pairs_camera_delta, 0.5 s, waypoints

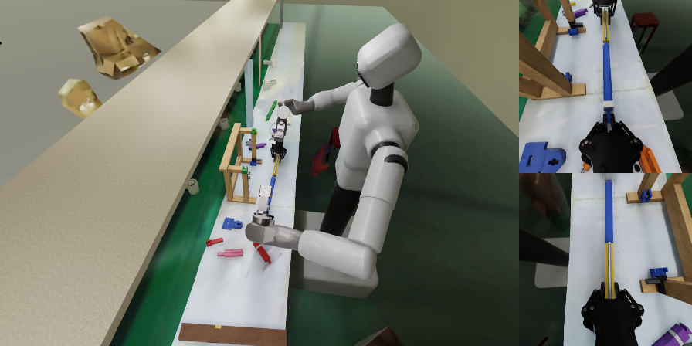R 98 -69 1295, -10 96 27, -98 -14 14, 22. L 26 191 1065, 14 0 99, 98 14 -14, 8. Camera 906, 0 -70 -71

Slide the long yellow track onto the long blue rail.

R: position x=-2 y=+1 z=-3 rotation rx=+0.0 ry=+0.0 rz=+0.0 grip=-22 | L: position x=+1 y=+0 z=+0 grip=-8
